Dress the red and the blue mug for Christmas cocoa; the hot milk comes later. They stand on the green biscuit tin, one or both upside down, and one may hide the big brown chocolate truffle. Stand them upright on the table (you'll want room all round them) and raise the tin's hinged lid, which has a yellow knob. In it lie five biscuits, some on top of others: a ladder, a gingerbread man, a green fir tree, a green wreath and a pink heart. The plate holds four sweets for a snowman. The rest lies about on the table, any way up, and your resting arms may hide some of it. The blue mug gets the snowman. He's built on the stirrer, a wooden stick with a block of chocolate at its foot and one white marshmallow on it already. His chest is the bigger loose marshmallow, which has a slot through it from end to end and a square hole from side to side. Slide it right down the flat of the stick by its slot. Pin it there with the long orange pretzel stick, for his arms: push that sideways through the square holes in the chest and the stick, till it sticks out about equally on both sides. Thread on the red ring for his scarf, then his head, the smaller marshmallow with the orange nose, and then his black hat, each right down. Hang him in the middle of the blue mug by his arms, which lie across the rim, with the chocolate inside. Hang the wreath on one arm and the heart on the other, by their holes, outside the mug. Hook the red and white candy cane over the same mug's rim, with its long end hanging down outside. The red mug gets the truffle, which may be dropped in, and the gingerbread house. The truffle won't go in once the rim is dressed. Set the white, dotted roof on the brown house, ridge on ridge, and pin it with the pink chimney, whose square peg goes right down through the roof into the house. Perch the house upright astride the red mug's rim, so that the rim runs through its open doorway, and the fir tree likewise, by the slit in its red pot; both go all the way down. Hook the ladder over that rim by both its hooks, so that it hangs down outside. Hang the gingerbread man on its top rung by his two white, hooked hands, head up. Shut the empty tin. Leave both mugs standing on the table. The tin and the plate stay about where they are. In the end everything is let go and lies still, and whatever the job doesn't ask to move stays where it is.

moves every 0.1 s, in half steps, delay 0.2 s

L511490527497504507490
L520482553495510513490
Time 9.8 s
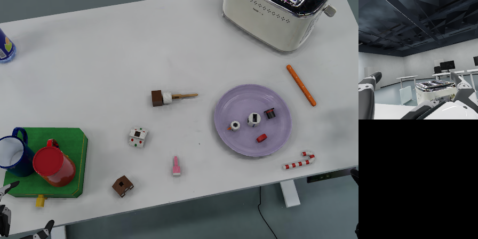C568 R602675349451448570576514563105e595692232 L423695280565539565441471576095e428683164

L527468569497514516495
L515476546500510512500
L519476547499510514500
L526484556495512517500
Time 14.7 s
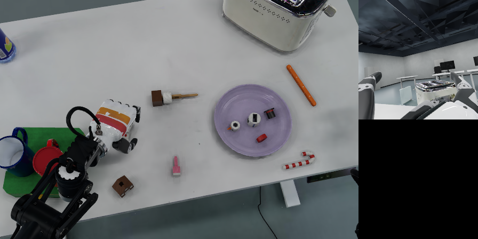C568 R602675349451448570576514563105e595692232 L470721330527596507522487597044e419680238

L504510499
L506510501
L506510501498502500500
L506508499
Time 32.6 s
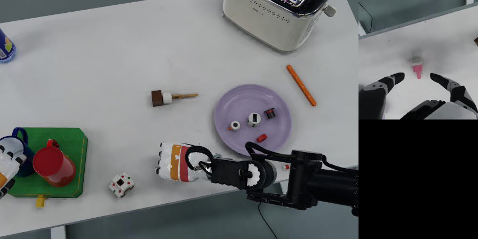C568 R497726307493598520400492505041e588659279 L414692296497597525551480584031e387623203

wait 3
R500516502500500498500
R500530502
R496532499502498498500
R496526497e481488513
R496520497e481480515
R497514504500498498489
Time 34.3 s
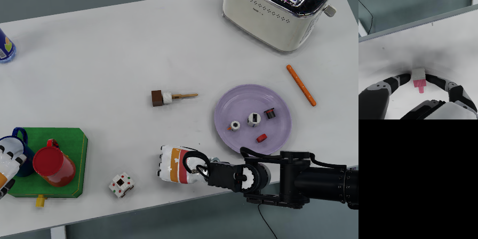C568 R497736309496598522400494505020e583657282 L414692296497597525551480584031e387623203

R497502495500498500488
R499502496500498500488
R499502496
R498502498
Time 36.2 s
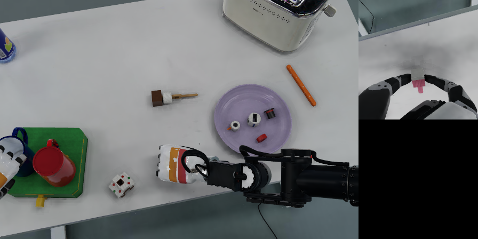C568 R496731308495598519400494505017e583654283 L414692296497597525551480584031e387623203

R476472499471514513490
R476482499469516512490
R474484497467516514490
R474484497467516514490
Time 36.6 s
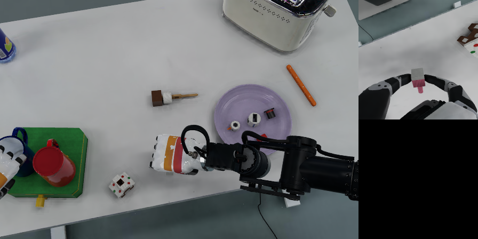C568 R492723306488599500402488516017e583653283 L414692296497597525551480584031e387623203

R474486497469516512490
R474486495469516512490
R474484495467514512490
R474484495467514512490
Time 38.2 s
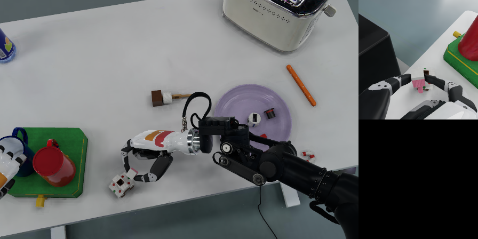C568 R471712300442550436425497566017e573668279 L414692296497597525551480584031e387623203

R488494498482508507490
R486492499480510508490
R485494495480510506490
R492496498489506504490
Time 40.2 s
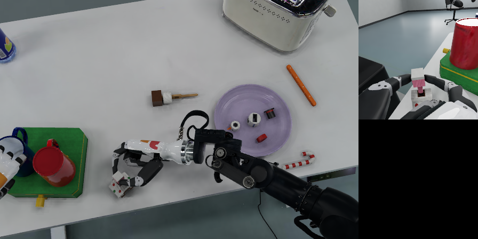C568 R464712298429522434434512574017e569676274 L414692296497597525551480584032e387623203

R498518498
R499518496
R501520496
R500520498
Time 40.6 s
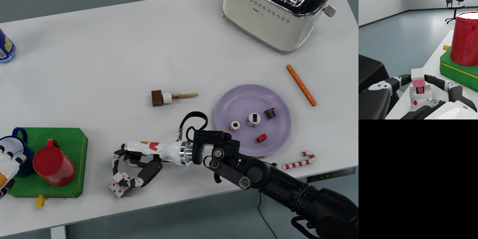C568 R464715298429522433434512574017e567676274 L414692296497597525551480584032e387623203

R500514498
R501514496e497492506
R501516496e495492505
R502514500
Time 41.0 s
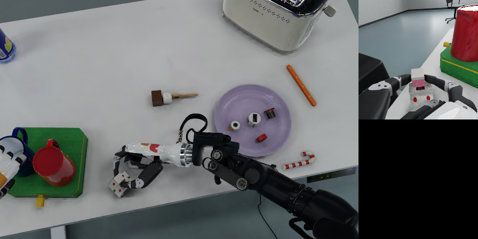C568 R464717298429522433434512574017e566677273 L414692296497597525551480584032e387623203

R500508502
R498506500
R498504500
hold
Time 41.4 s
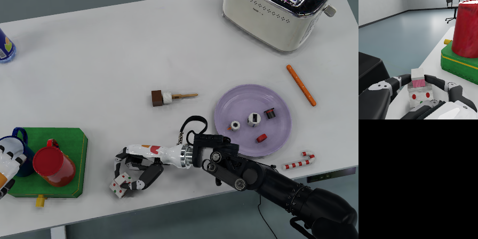C568 R464720298429522433434512574017e565676274 L414692296497597525551480584032e387623203

R500502498500500498521
R500502498500500498521
R500500498502500500517
R502502500502500500505
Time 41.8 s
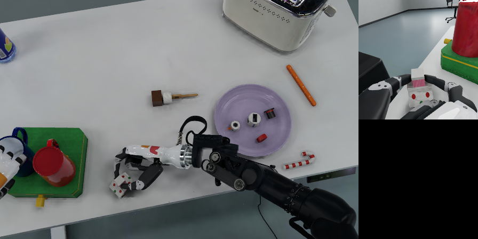C568 R464720298429522433434512574021e564676274 L414692296497597525551480584032e387623203

hold
hold
hold
hold
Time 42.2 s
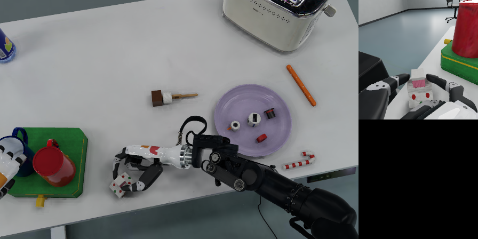C568 R464720298429523433434512574026e565676274 L414692296497597525551480584032e387623203

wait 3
R507490507500500500507
R515480515500500500507
R525456529500502500506
R533442539502502500505
R537456552511508494507
R535480562518516489507
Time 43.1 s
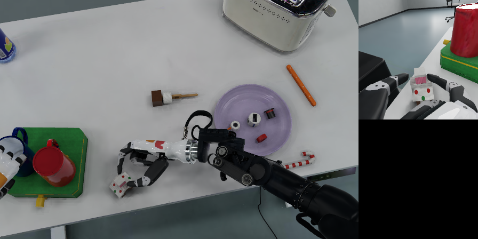C568 R468715301429523433434513574030e569674275 L414692296497597525551480584032e387623203

R530496563523520486505
R530504563525520485500
R527506560525518485506
R525508558523518486506
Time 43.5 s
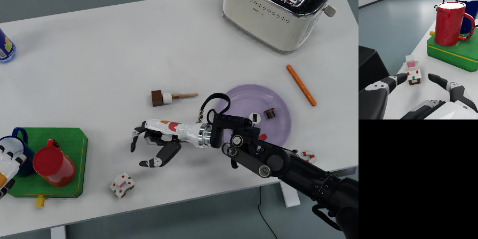C568 R475713313425538446444508583033e575670277 L414692296497597525551480584032e387623203

R524508554521518486508
R524508554521518486507
R525508558523520484505
R527510560526520483500
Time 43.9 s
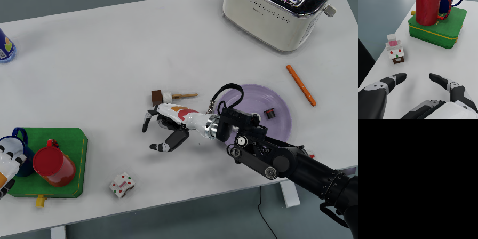C568 R480715325424554463456499590037e578668278 L414692296497597525551480584032e387623203

R525510558525520485506
R524508556523518486506
R520510553521518486508
R520510553521518486507
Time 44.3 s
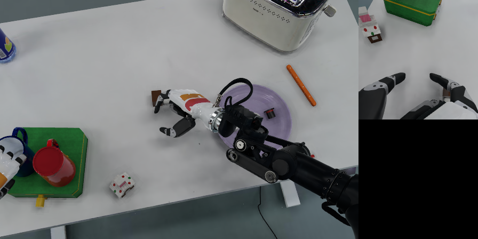C568 R486718337427567485469487594039e578667278 L414692296497597525551480584032e387623203

R519510549521516488505
R516508544518514489500
R512506535514512491500
R504502521509508494500
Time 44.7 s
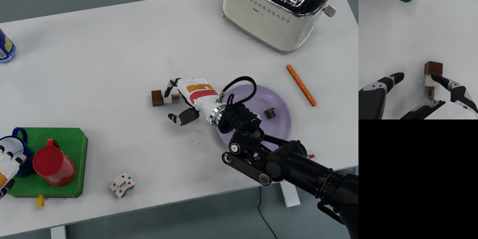C568 R492720348434575505479475595043e576668279 L414692296497597525551480584032e387623203

R501504516507506495506
R501508516507504495506
R501508516507504497505
R499506514507504497500
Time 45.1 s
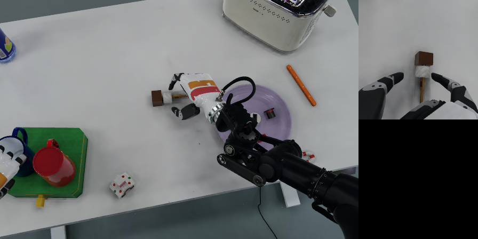C568 R494722353439578514484470594045e573668279 L414692296497597525551480584032e387623203

R498506512505504497500
R498506510505504497500
R500504512505504497500
R498504508
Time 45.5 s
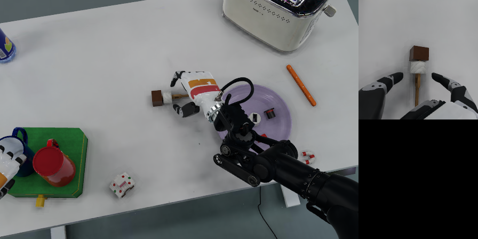C568 R494724356441579519486467593046e570669279 L414692296497597525551480584032e387623203

R497500506
R496496501
R494496499
R494496499
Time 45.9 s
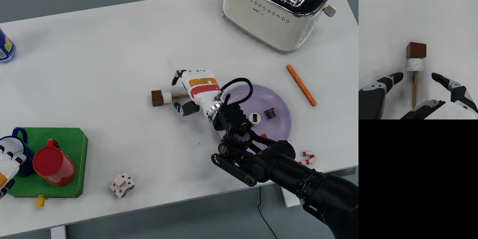C568 R495725357443579521487466593046e568669279 L414692296497597525551480584032e387623203

R498498502
R498498502
hold
hold
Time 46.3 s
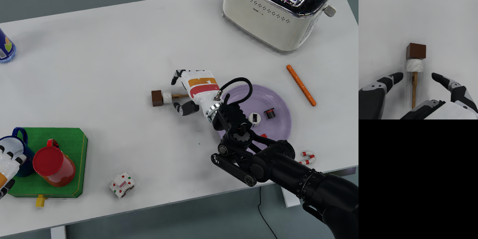C568 R495725357442579521487465593046e568669279 L414692296497597525551480584032e387623203

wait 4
R495514503
R491526504502502500500
R491528502
R494526501
R498520502
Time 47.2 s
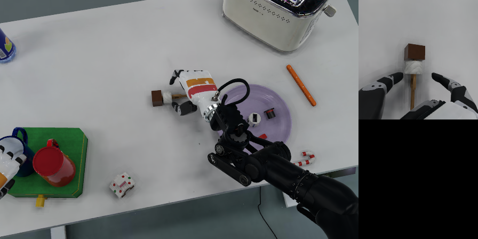C568 R493727358442578522487464593046e565671278 L414692296497597525551480584032e387623203

R498516502500500500493
R496516501500500500493
R496516499
R496516499
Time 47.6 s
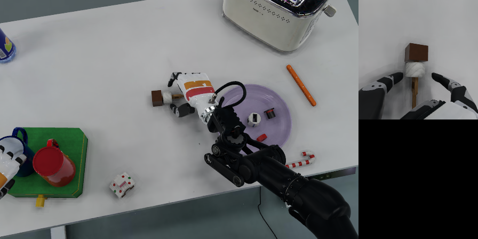C568 R492730359442579523487464592046e560672277 L414692296497597525551480584032e387623203

R500510500500502500492
R500506500500502500492
R500506500498500500464
R500506500498500500467
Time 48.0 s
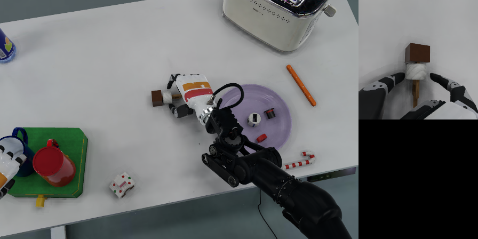C568 R492732359442579523487464592038e557673276 L414692296497597525551480584032e387623203

R500504498500500500473
R500504498500500500473
R500504498500500500473
R500504498
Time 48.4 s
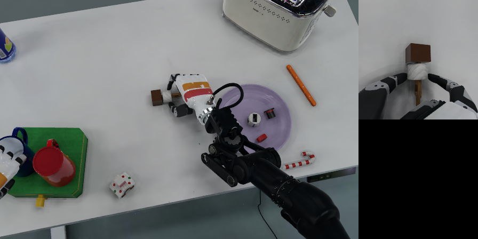C568 R491733359442578523487464592032e557673276 L414692296497597525551480584032e387623203

R500504498
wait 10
R507478493
R512454490
R513442498492506511490
R505446505485514524490
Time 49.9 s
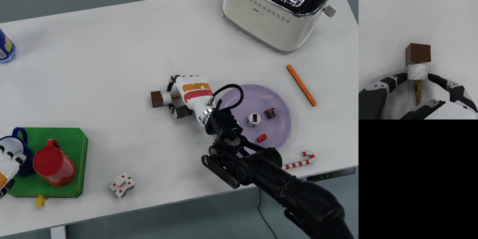C568 R492731357442579522488465593032e560673276 L414692296497597525551480584032e387623203

R498458510482518529490
R496472509482516529490
R494480509482516529490
R492482509482518531490
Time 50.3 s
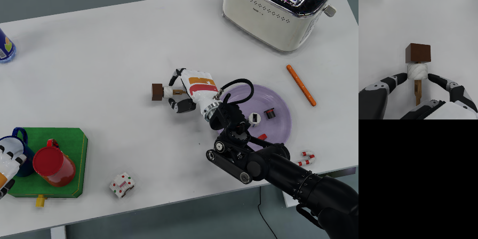C568 R492723358433571519501475597032e566671278 L414692296497597525551480584032e387623203

R490484508480518531490
R492484509480518529490
R494484509480518529490
R494484509482518531490
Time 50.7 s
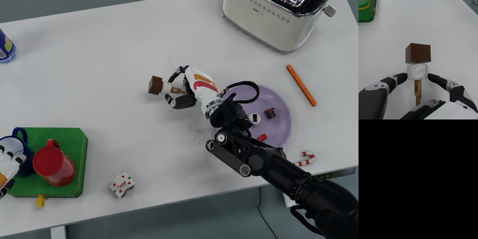C568 R491720359421559519517491598032e566673277 L414692296497597525551480584032e387623203

R496486509482518531490
R496484509482518529490
R498484510482518529490e496498501
R498484510482518531490e498498502
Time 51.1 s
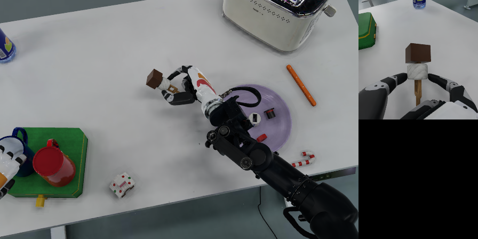C568 R490718360413544521529510595032e564674275 L414692296497597525551480584032e387623203

R502480513484518529490
R501478515484520529490
R500482510484520529490
R500484510484518531490
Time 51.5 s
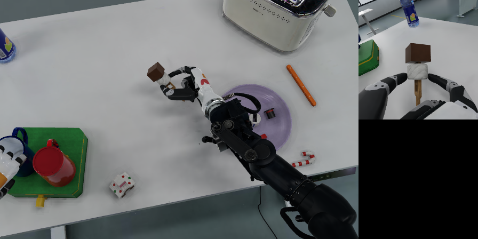C568 R489715361408527528536530588032e563675275 L414692296497597525551480584032e387623203

R504484509484518531490
R504484511484520529490
R504484511484520529490
R504484509484520531490e498502498
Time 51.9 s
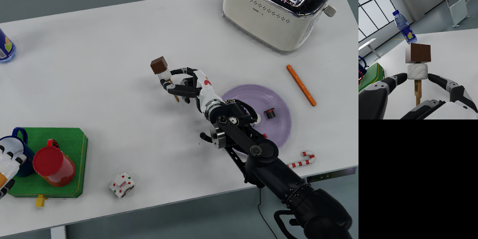C568 R490713363408512538539549578032e562677273 L414692296497597525551480584032e387623203

R510484510484520531490e502502498
R512486511484520528490
R514486513484522528490
R508488510484520529490
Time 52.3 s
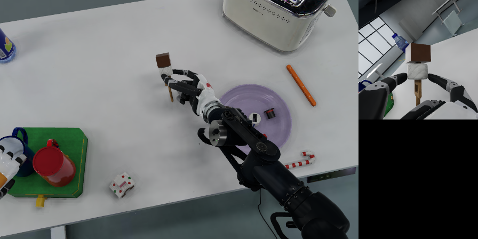C568 R491711364414497550536567565032e561679272 L414692296497597525551480584032e387623203

R510490510484520531490
R515492509482520529490
R515492509482520529490e502500500
R515492509484520529490e504500501
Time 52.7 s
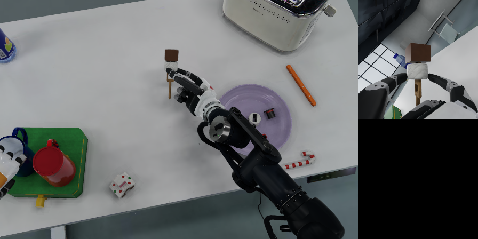C568 R493710366424487563529581551032e559681270 L414692296497597525551480584032e387623203

R518494510485520526490
R518494510482520527490
R515496505482520529490
R515498505482520529490
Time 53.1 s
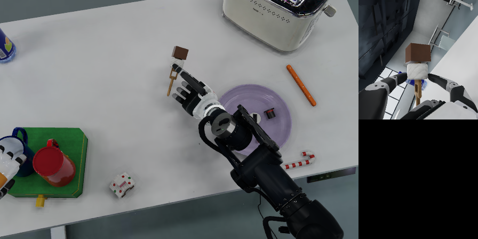C568 R497709368437482575517592536032e559682269 L414692296497597525551480584032e387623203

R516502501480518529490e504502499
R516500501480518529490e508500500
R520502502483518525490
R518504500481520527490
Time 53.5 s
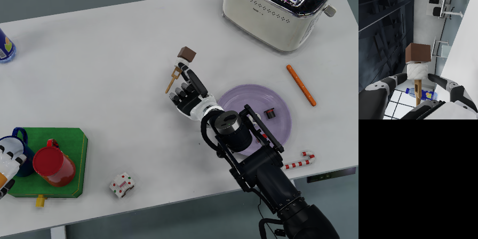C568 R499710368452482586500598521032e558683267 L414692296497597525551480584032e387623203

R515506497478518528490
R515504497480516529490
R515506495480518529490
R514508491478518528490
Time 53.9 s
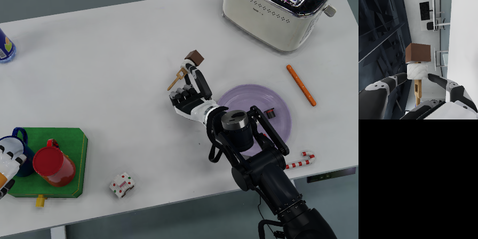C568 R503712367467487593482598507032e558684266 L414692296497597525551480584032e387623203

R513508488479514526490
R513508488481514527490
R511508486478514528490
R509508485478514528490
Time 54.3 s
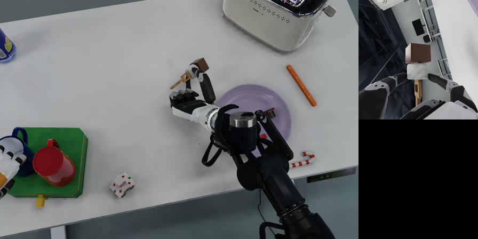C568 R505714365480497598462592495032e558686264 L414692296497597525551480584032e387623203

R509506485481512527490
R507506485483510523490
R506502489487508516490
R506502491489506514490
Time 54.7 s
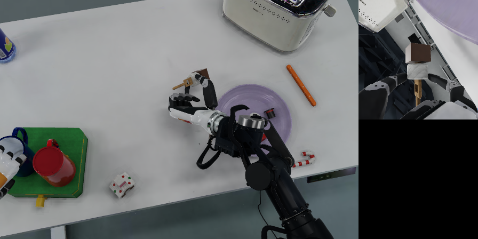C568 R506717361489509599443581486032e560688262 L414692296497597525551480584032e387623203

R504500491489504514490e518502500
R506502489489504514490e520502500
R506500489491504513490
R505500495495504507490
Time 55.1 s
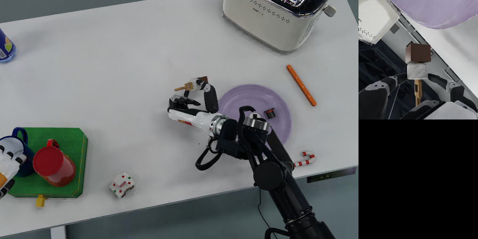C568 R506718358491518598433572481032e561688261 L414692296497597525551480584032e387623203

hold
R498494502e513494509
R498494502e515494509
R503494505
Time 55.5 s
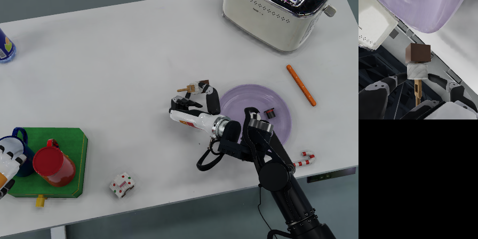C568 R507719357493521597429568480032e562689260 L414692296497597525551480584032e387623203

R500494502
R498496500
hold
hold
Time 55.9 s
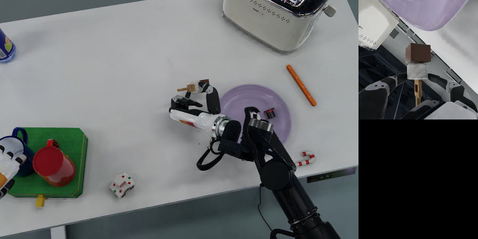C568 R507718357493520598430568480032e564689261 L414692296497597525551480584032e387623203

hold
hold
hold
R500502488491502513490
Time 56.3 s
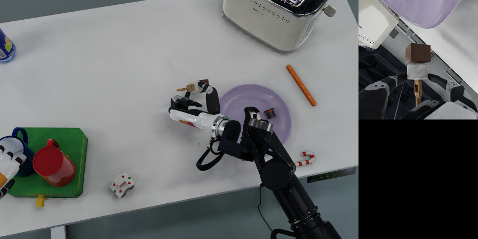C568 R507718357493520598430568480032e564689261 L414692296497597525551480584033e387623203

R499504475481504525490
R499508465476504530490
R495506462475504532490e520510481
R496504458475504532490e526510483
